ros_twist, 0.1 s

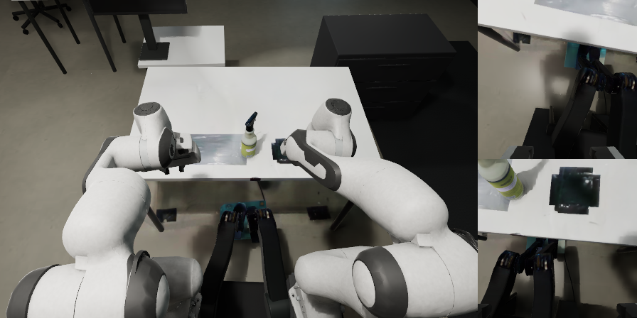R 394 -227 308, 13 8 -99, 7 -99 -8, 78. L 355 231 305, -6 -7 -100, 12 -99 6, 36. Camera -161 41 1122, 56 -3 -83, -5 -100 1

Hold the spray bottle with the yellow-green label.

right_twist: {linear: {x: 0.102, y: 0.040, z: -0.020}, angular: {x: 0.14, y: -0.20, z: 0.14}}
right_gripper: {position: 0.078}
left_twist: {linear: {x: 0.063, y: -0.032, z: -0.009}, angular: {x: -0.11, y: 0.14, z: 0.23}}
left_gripper: {position: 0.042}
